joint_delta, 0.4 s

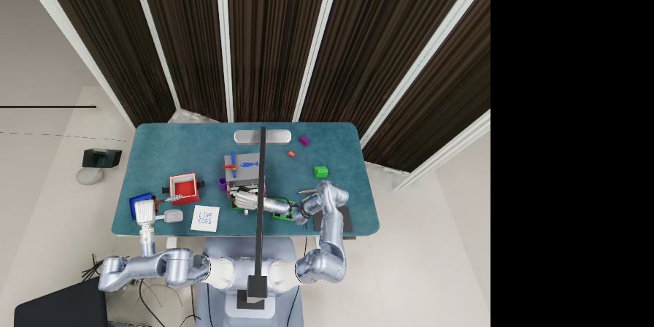R joints 76 -84 -5 -94 -82 54 -74, 376 37 147, 52 6 -85, -11 99 0, 0, tips -16 102 95, -37 107 127, -34 78 77, -48 82 64, -65 81 58. L joints 1 -78 -4 -89 85 101 22, 308 449 170, 64 -12 -76, 76 13 63, 12, tips -6 103 109, 12 111 144, 13 81 72, 32 79 72, 49 80 66. Camera -114 24 1347, 48 1 -88, 2 -100 0

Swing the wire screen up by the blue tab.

R500455506635458533503499t500500500i500500500 L500500500500500500500488t500500500i500500500l500500500
